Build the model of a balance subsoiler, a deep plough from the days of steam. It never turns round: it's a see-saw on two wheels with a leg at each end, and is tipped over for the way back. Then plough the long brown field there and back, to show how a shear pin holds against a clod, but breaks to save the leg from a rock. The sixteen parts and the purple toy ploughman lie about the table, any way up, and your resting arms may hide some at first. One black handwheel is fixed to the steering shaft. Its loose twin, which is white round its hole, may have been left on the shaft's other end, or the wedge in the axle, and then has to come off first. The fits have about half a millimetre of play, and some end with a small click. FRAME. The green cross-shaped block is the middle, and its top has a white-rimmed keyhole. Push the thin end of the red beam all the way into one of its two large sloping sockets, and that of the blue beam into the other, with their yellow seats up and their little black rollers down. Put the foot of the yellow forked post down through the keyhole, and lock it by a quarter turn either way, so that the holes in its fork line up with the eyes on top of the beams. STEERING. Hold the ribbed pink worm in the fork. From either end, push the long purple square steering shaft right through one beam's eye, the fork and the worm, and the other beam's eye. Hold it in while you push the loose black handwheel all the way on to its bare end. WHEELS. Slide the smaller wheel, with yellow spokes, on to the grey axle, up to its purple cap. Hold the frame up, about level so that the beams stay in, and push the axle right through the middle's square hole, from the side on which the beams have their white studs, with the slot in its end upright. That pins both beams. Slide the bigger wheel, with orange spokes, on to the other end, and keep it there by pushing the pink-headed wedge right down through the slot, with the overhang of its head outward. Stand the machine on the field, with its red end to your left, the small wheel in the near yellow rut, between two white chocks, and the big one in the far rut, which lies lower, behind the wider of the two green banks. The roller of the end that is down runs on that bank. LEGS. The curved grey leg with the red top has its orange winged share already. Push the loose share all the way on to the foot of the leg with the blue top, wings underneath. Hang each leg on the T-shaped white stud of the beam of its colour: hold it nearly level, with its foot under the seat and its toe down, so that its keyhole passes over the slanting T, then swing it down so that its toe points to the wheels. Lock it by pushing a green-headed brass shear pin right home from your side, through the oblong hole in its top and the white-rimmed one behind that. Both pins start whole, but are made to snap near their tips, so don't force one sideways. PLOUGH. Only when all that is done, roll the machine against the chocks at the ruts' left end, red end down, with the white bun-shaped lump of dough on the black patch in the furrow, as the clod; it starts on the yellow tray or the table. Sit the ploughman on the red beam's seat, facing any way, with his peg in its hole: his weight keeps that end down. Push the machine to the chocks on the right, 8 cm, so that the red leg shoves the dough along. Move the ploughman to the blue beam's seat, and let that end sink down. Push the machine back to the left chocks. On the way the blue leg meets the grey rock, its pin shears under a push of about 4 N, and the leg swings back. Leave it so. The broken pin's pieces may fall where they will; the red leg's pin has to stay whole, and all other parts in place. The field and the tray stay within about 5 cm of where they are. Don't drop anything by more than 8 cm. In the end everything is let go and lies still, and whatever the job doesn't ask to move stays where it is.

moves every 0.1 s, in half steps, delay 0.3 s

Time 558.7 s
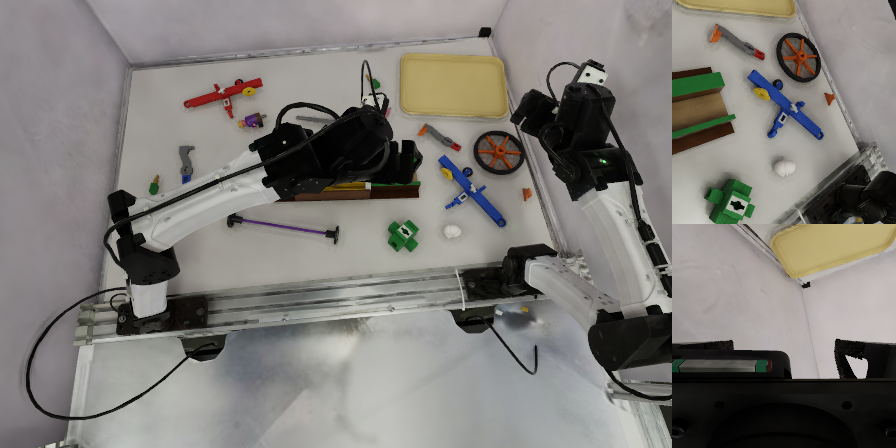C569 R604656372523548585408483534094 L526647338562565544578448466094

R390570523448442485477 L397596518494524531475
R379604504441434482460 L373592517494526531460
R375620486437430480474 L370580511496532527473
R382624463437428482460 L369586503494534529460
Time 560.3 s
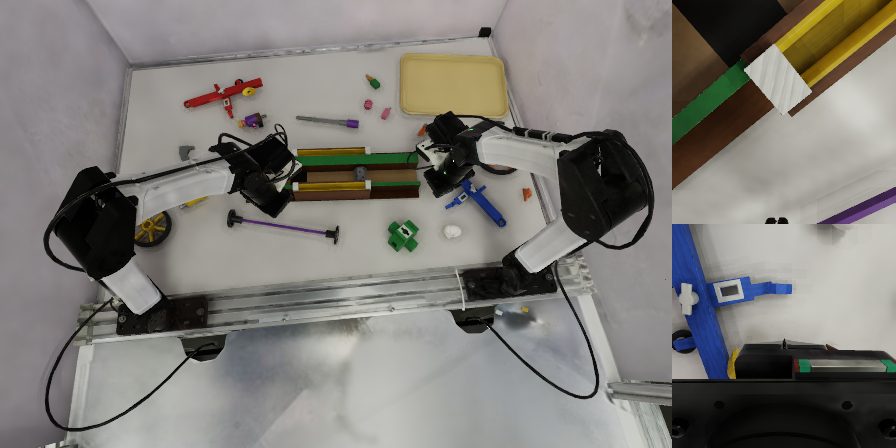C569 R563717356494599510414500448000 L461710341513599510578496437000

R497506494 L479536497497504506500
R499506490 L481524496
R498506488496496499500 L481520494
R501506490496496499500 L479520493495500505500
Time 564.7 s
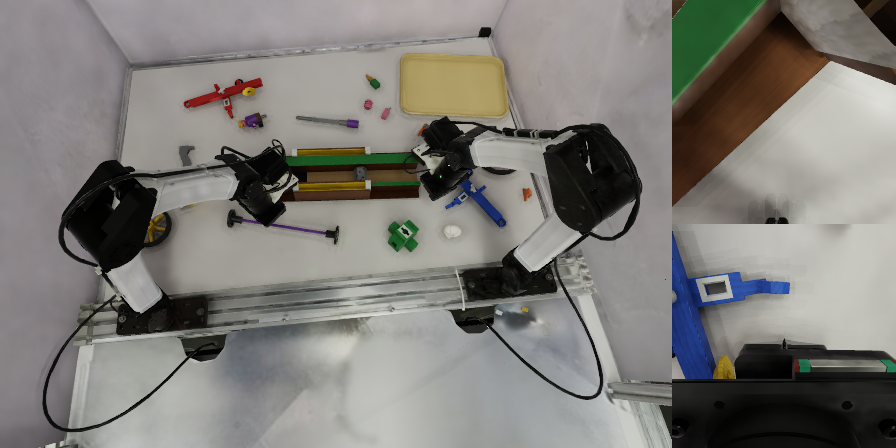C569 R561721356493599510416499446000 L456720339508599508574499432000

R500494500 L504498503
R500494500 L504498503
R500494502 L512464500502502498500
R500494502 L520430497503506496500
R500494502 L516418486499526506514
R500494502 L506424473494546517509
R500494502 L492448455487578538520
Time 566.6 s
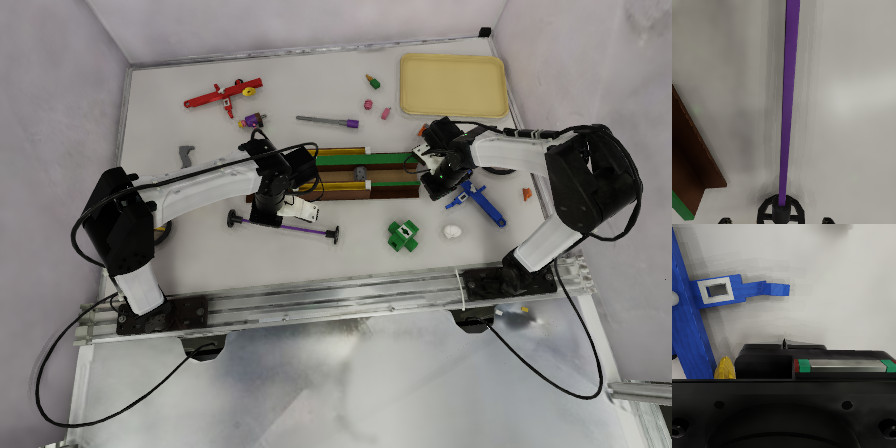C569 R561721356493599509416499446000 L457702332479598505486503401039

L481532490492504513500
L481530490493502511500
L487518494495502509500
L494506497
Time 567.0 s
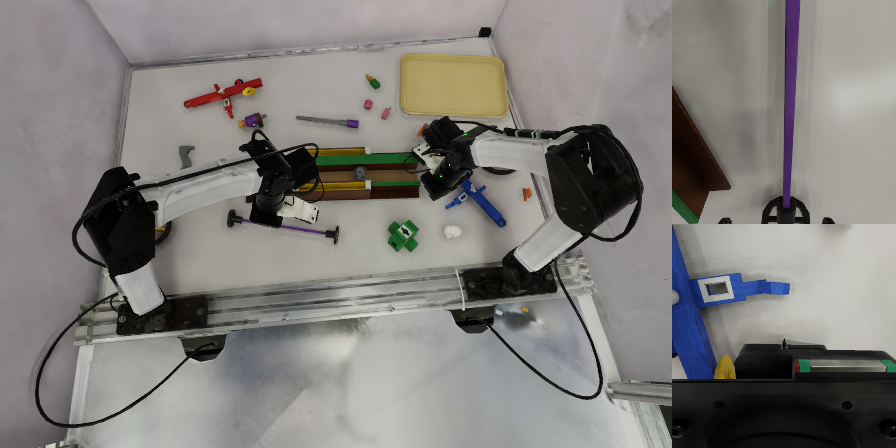C569 R561721356493599510416499446000 L457703332478597506483502401039

hold
hold
hold
hold
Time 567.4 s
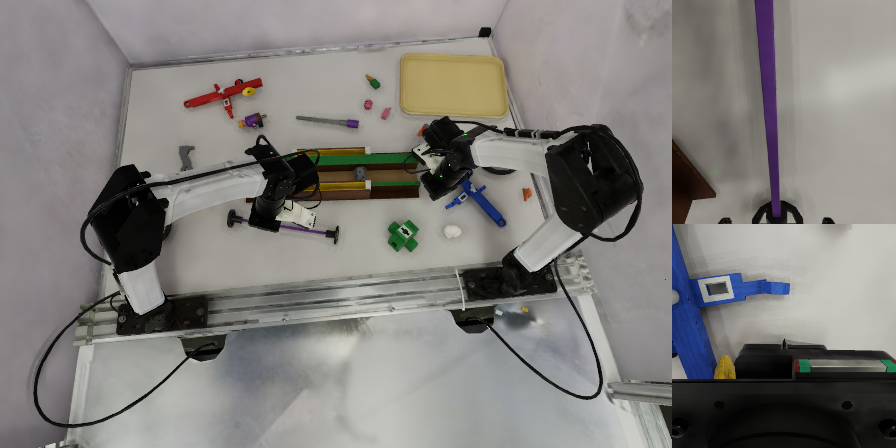C569 R561721356493599510416499446000 L455706331474597504482499402039

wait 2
L495508509500498500500
L488516516500496500500
L488526514
L488532514
L487538508
L489540506
L493530505
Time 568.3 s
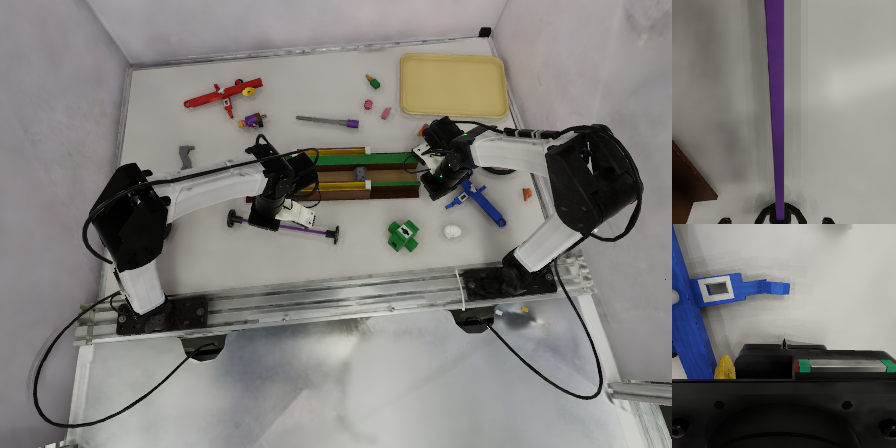C569 R561721356493599510416499446000 L454708332474596503483499401039

L495528507
L495524507
L493526505
L490526503
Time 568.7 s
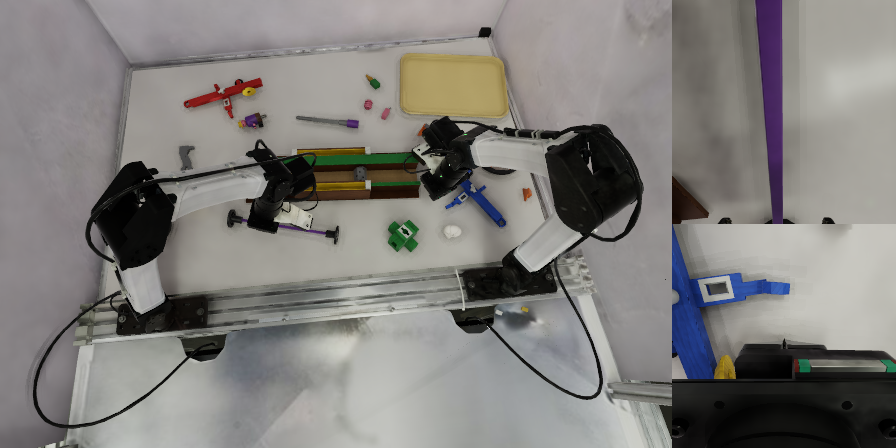C569 R561721356493599510416499446000 L453712332473596503483498402039

L492526503500498498500
L495522505
L496518503
L498514502
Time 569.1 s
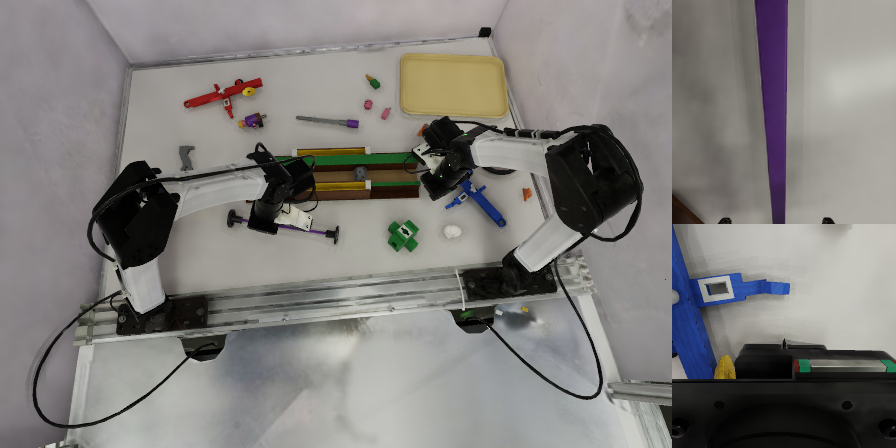C569 R561721356493599510416499446000 L452715332474596503483498402039

L500512498
L499512494500502500500
L497510494500502500461
L497510494500502500461
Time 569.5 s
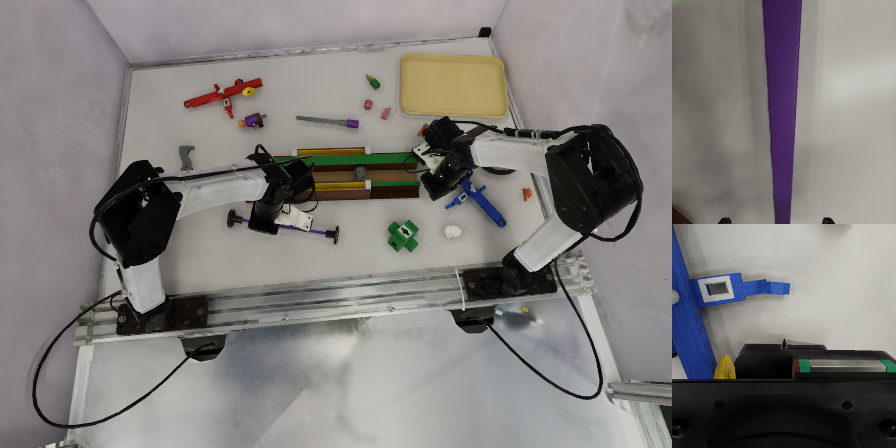C569 R561721356493599510416499446000 L452716333474597503483499401039

L497508496500502500477
L498508498500500500495
L498508498500500500495
L498508498500500500495
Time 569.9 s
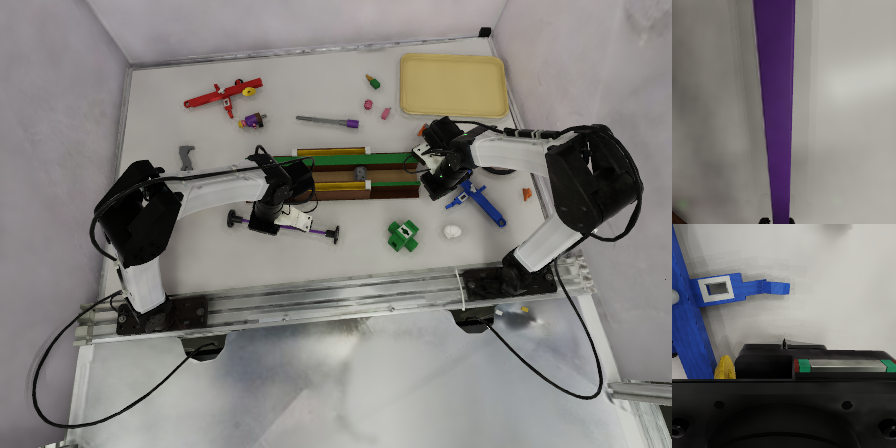C569 R561721356493599510416499446000 L452717333474596503483499402006

L498506498
L496506497
L496506497
L496506497
L496506497
L496506497
L496506497
L496506497
R493468505503500504500 L504472497499496496495
R485436510505502505500 L514436500499492492495
R478402517505502507514 L512406500500488488495
R476384517505504507512 L510378501502484486496
R475368509501504506531 L492362499506456471496
R478358499497506504521 L471358494507430461495
R474344489495508509536 L466356505511406444495
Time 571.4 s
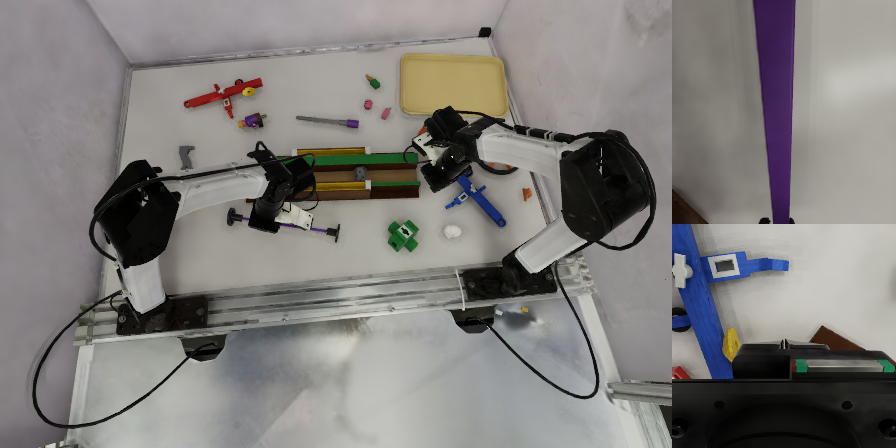C569 R558708361488598517416499446012 L454711333475597504484500401006

R469338480498510512523 L473356512516394435495
R458348473496512517537 L481364509515392431495
R448360473497516523523 L482372504511392430495
R425366482501518534516 L487376506509400432495
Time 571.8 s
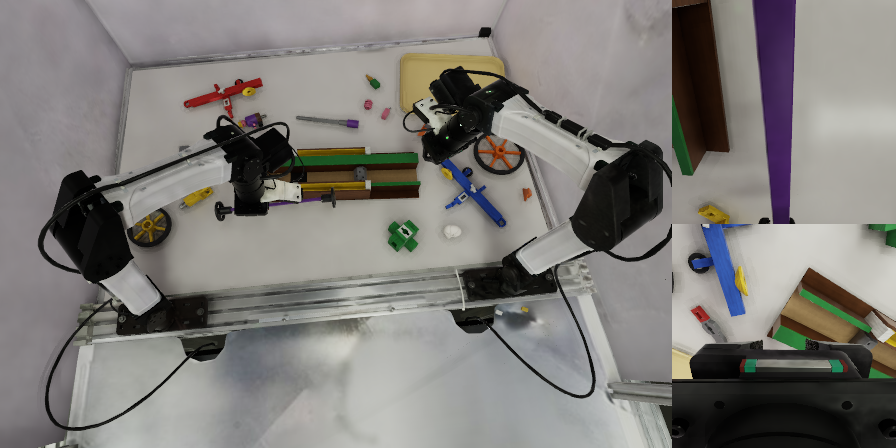C569 R553687366483596522415497447046 L450694336492599506513507401006

R408370492504520544500 L494376513511408434495
R392370494503518552500 L504402514507428447495
R382372496502518558500 L508424515504442455495
R385366485498514563500 L535434532498458454495
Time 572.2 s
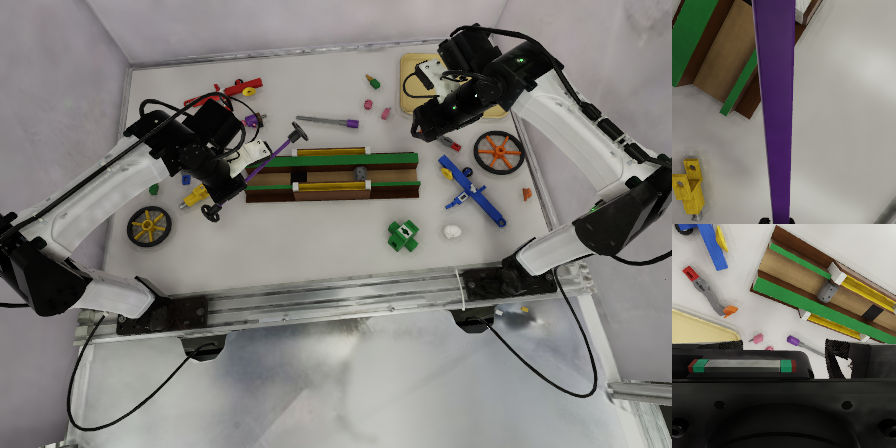C569 R544661366470591530414488451077 L445676338515597517559505420006

R388358477499512567500 L557432547493466448495
R381374468494510575500 L593414580486470429495
R370394461489506580500 L621406605478472414495
R388484465487502570500 L637400621473472401495
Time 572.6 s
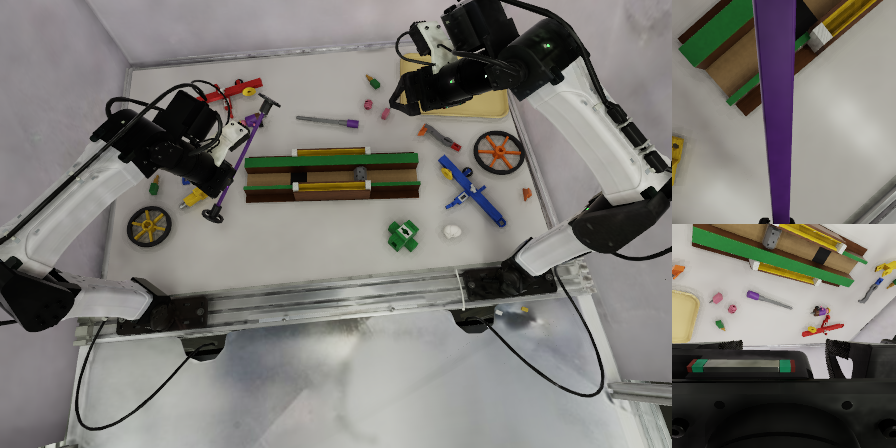C569 R530639364449577538417467455077 L444669339524595521579493439006

R409552470488500560500 L648390623469474391495
R432596489492504543500 L655378618468476385495
R437586508499506536500 L659366618468476383495
R429538524506504531500 L646378610472478393495
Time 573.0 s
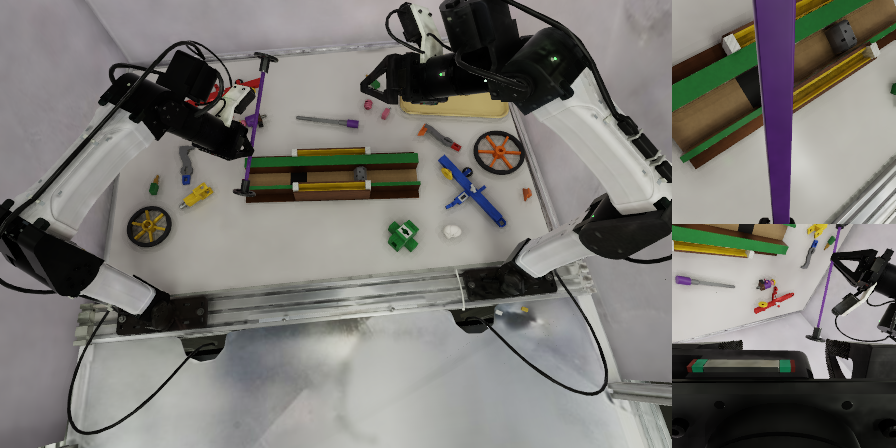C569 R515630357429560537430442458077 L457663354549586516581462455006

R431512527509500525500 L631390604475480402495
R444486522509498521500 L604392581483486418495
R458492516506498515500 L585390561488492429495
R469500506503500510500 L557398535499500446495
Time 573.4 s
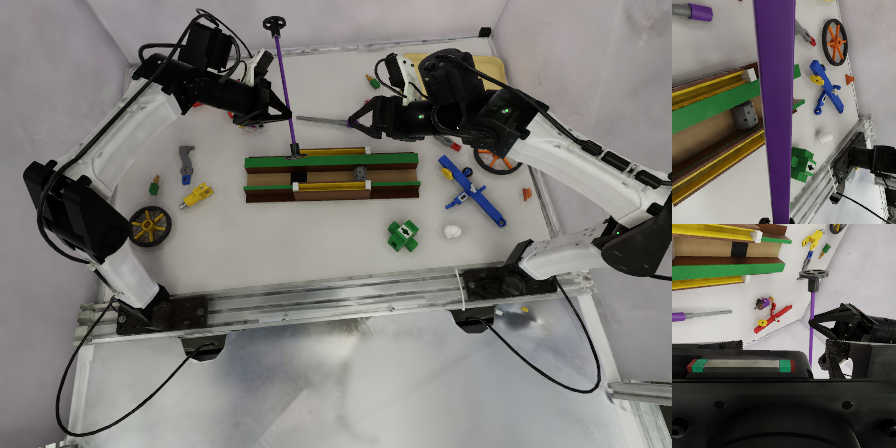C569 R509647356424554535435434462077 L477657371579560514562424479006

R476502501501500508500 L538408515505504461495
R478506501 L526422501508508473495
R480510501 L520434495509508479495
R484512500 L517440494512508482495
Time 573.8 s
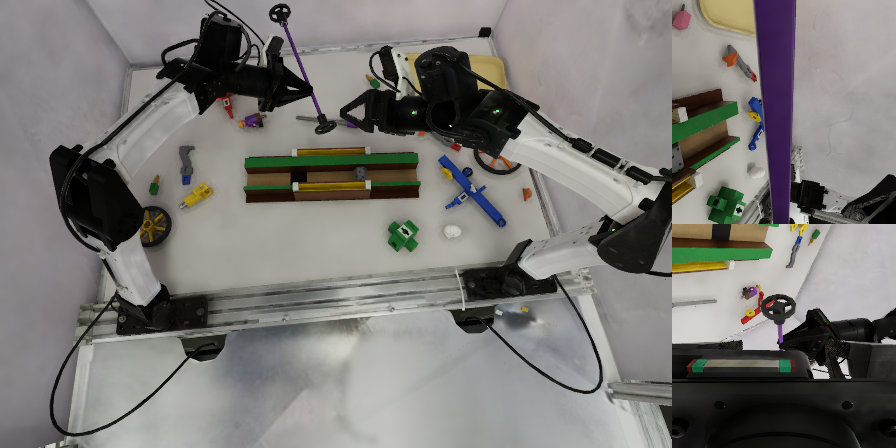C569 R506644359421548538439432459077 L487651382590539518541409494006

R488514502 L515444494512508484495
R494508501 L513450494513508488495
L511458494511506490495
L508468497509504495495
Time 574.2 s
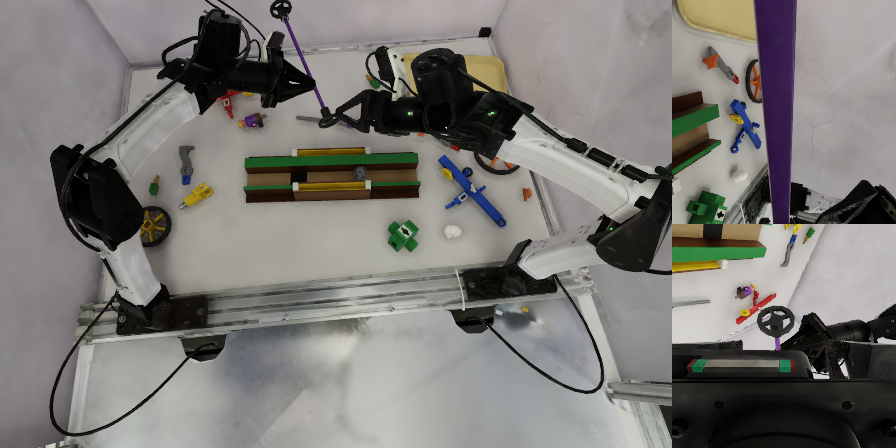C569 R503645358420547537441430459077 L488648382592535517537407494006

L502484498
L498496500
hold
hold
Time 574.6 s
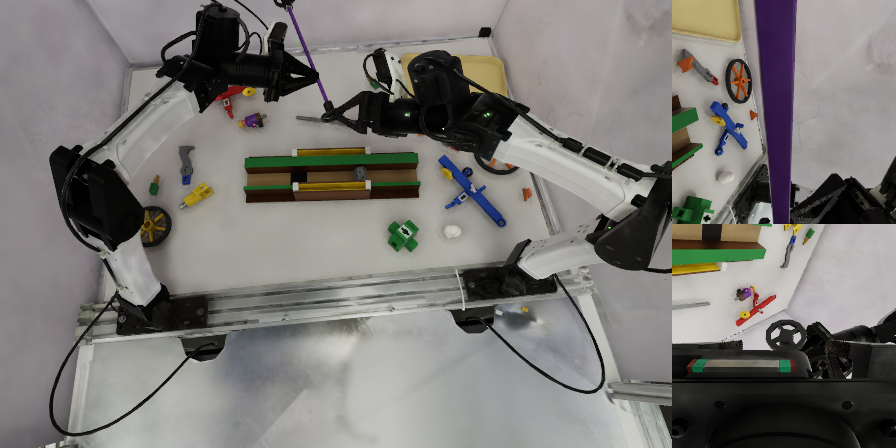C569 R503646359419546537441430460077 L490643381594530516532406489006

hold
L496502501
L496504501
L496504501
L496502501
L496502501
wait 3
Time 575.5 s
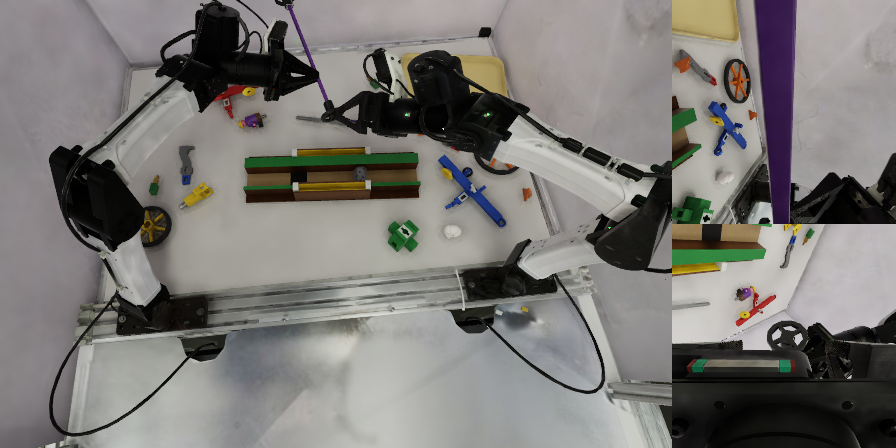C569 R503646359419546537441430460077 L490643381594530515532406488006

hold
hold
R490498501
R478496505
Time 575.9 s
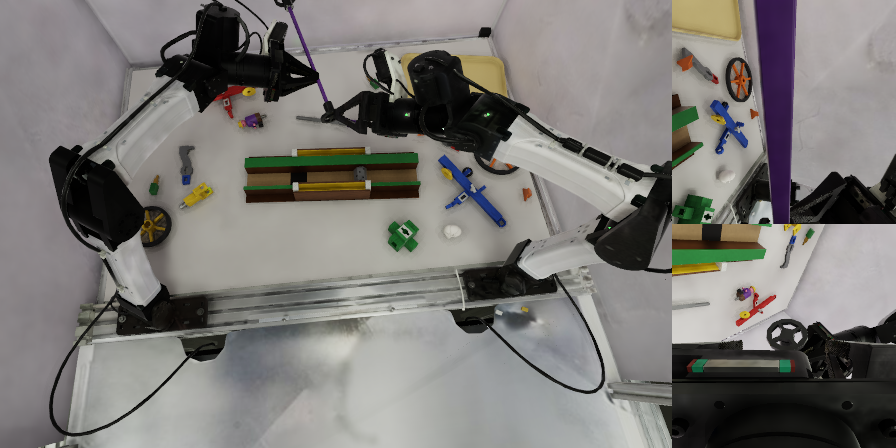C569 R503646359419546537441430460077 L490643381594530515532406489006

R475498507
R475500511
R478502515
R474498518
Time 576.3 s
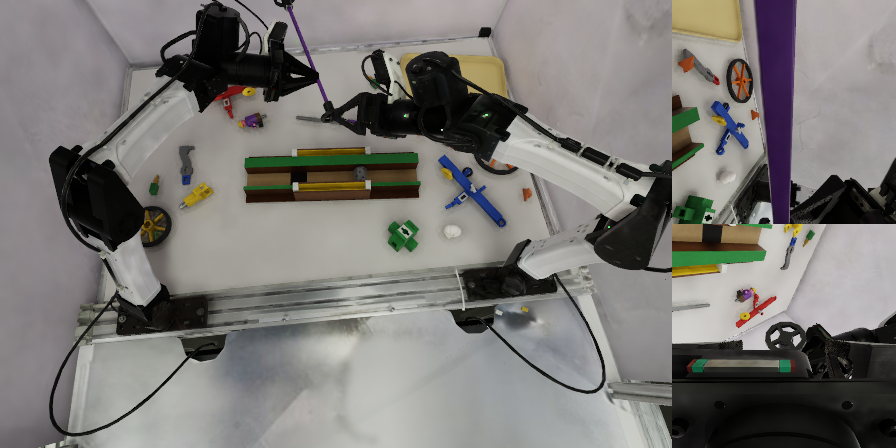C569 R502646358420547536441430459077 L490643381594531516532406489006

R470496518505502505500
R468492518505502507500
R474486518505502507500
R476484517505502507500
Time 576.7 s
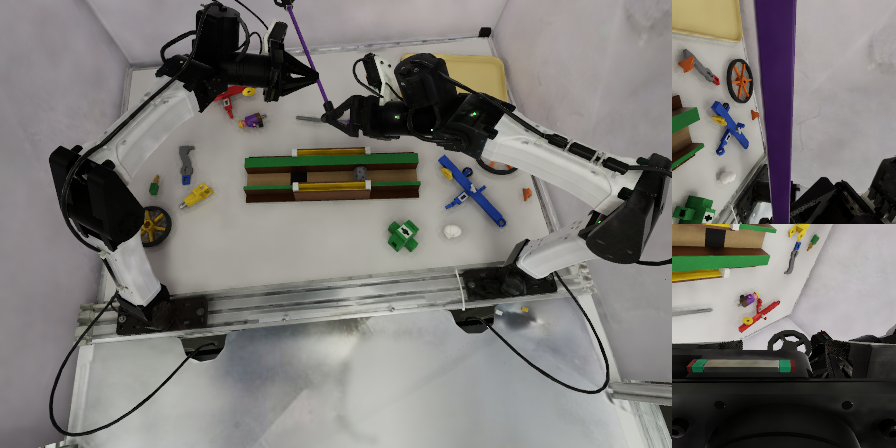C569 R499650359421550535439431460077 L490643381594531516532406489006

R476482517505502507500
R480482515505502507500
R484482516505504507500
R488482516505504507500
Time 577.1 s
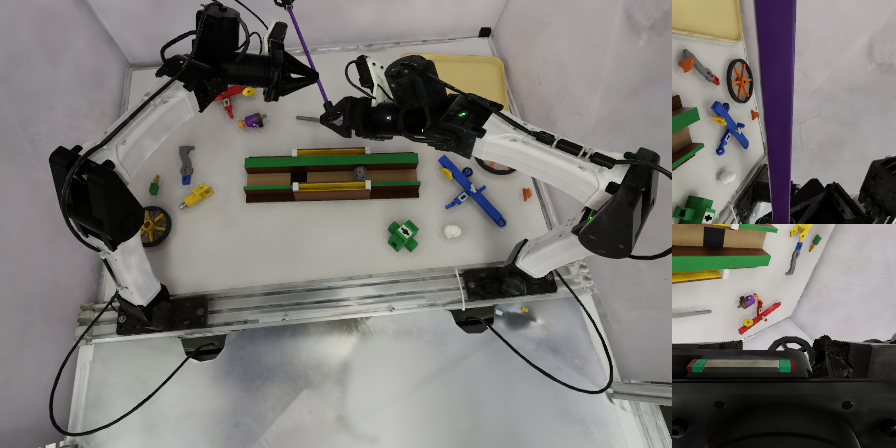C569 R497651360421550536439432460077 L490643381594531516532406489006

R488484514503502508500
R487488508503502508500
R487488508503502506460
R489488508503502506460
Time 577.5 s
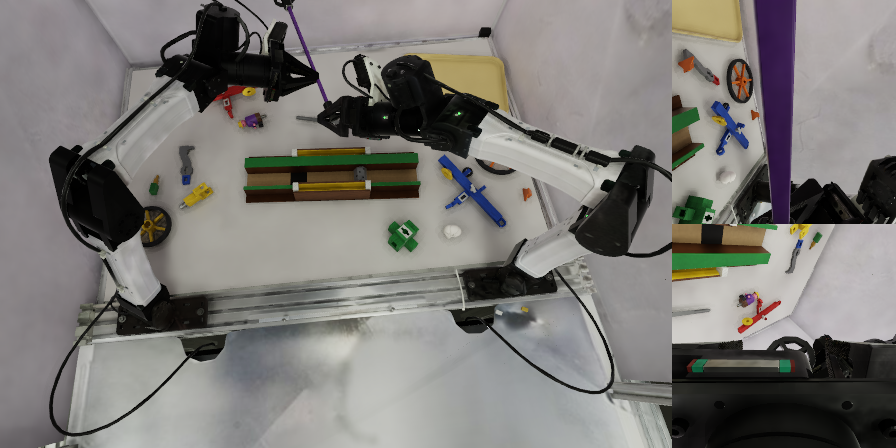C569 R496652361421550536439432460077 L490643381594531516532406489006

R491490507503500506460
R495494509501502504460
R493494509501502504460
R493494509501502504460
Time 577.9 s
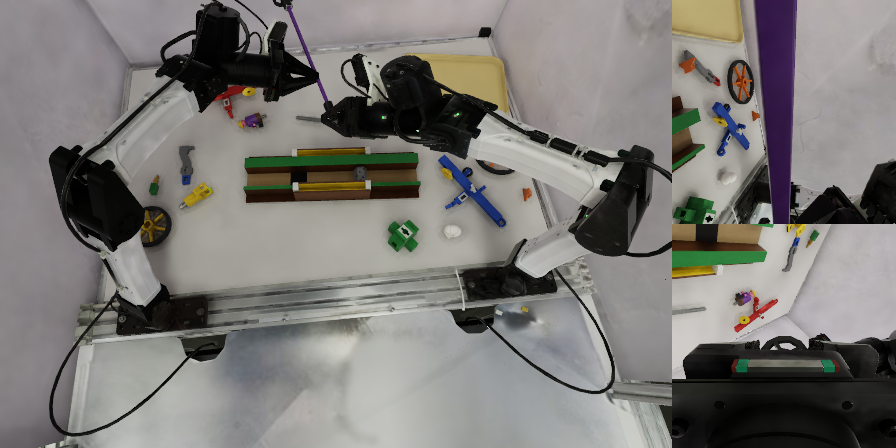C569 R495651361420548536440431459045 L490643381594531516533406489006

R495494509
R495494509
R495494509
R495492507
R497492506 L502498498
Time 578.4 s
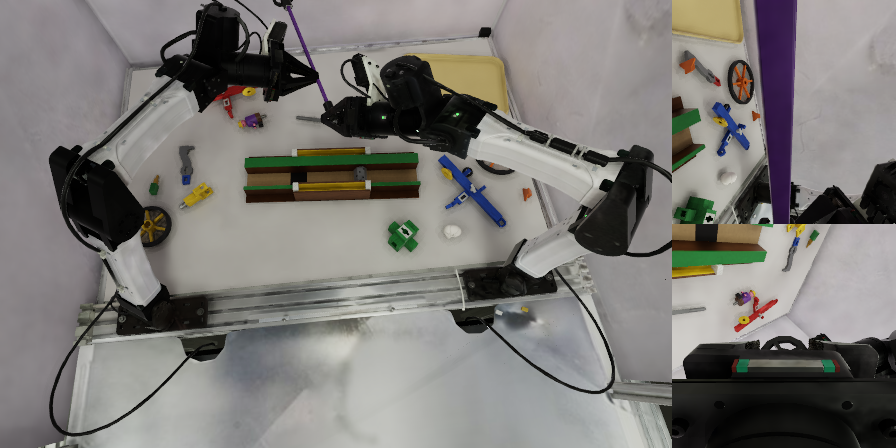C569 R494651361420548536440431459045 L490643382594531516533406489006

R499492506 L504498497
R501492504 L506496497
R501492504 L505496495
R501494504 L505496495
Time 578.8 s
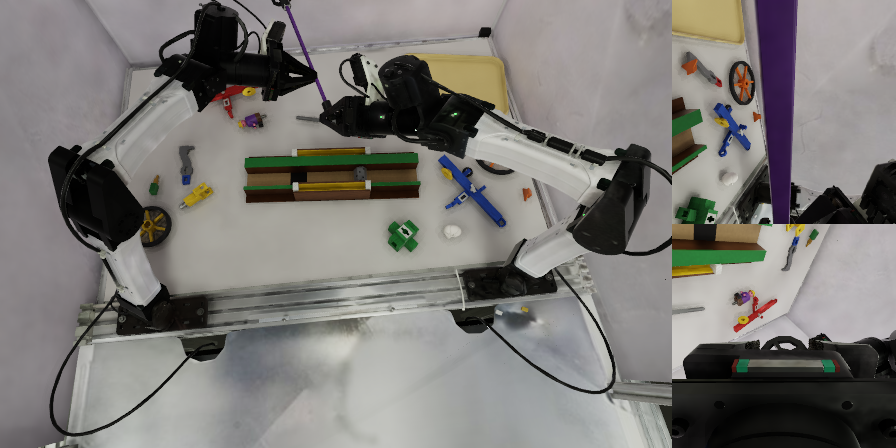C569 R494651361420548536440431459045 L489643382594531517533406489006

R501494504 L505498495
R501494504 L504498497
R500494502 L504498497
R498494502 L504496497
R498494500 L504496497
R498494502 L504498497
R500494502 L504498497
R504498503500502498490 L497488496504498499523
R509502505499502496490 L489480495506496503523
R504500501502500498490 L495486495504498501520
R501504494503496496490 L497510504496500503500
R505516491501496492490 L473530510493498507500
R507522489500494488490 L446534507491496509500
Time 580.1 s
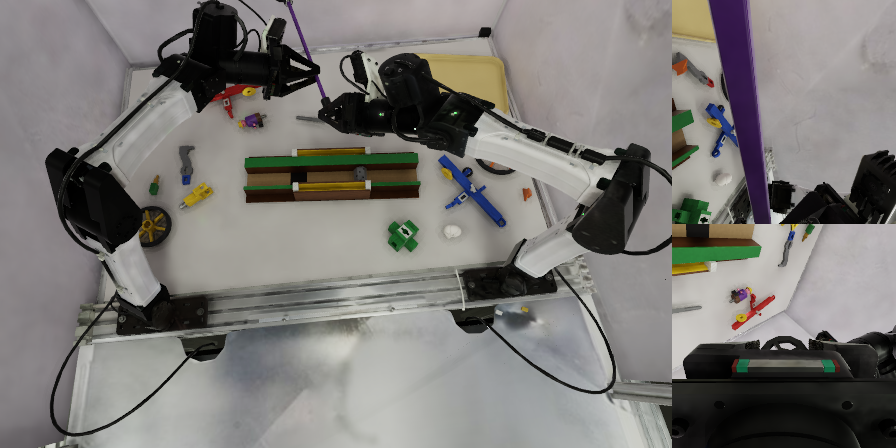C569 R493649362419546538442429461045 L490639380594529517531406486027

R509524491500494488490 L415542495497496523500
R509524491500494488490 L388550479503496534500
R509524491500494488490 L377582440512506561500
R511522490502494488490 L380620403517518584500
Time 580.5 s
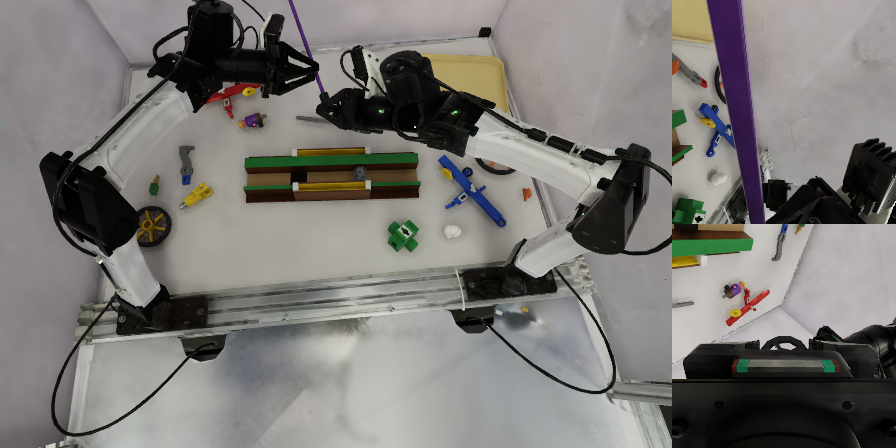C569 R492647363419543539443427461045 L489637379595528517530406485027

R509522491500494488490 L379658381520524606500
R509520491500494488490 L368680374520526618500
R507516491501496492490 L359686368521528624500
R503510494501496494490 L351680367521530628500
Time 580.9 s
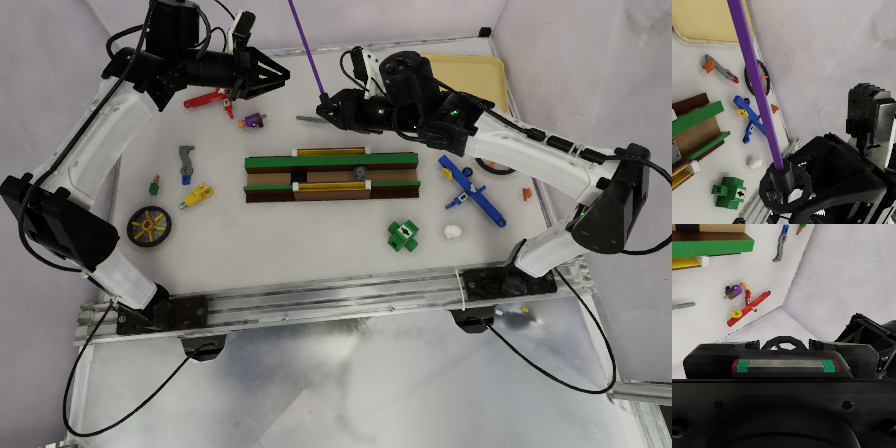C569 R492648363419544538442428462045 L475635370589541520545416471027

R501502496 L353662382522528620500
L357644398521524614500
L376618432514516593500
L394600460510510577500
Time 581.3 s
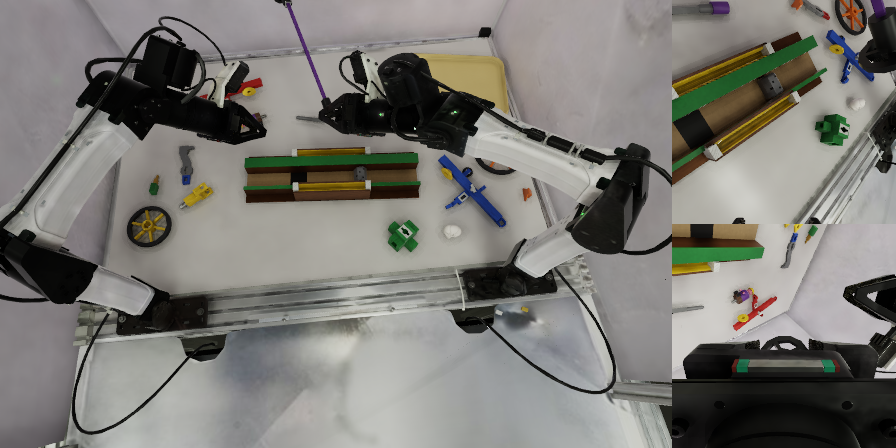C569 R494650362421548537440431460045 L461651351564574521572451452027

R517522490501486496490 L416590487507518550505
R534548481503472490490 L433592499504528528505
R550596463501448480490 L447602511507550505514
R558626448503428475490 L459608522513566488511
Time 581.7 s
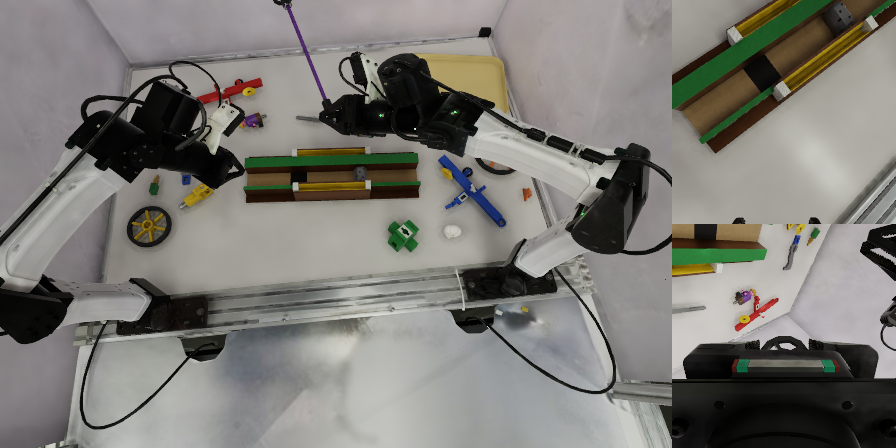C569 R494651362421549537439431460045 L450661340541587529579483440028

R561636425505410475490 L471608522521584473518
R562640409505396475490 L484602516527596462511
R560632407505390479490 L494580513530600456517
R557632410505388479490 L498568512530600452510
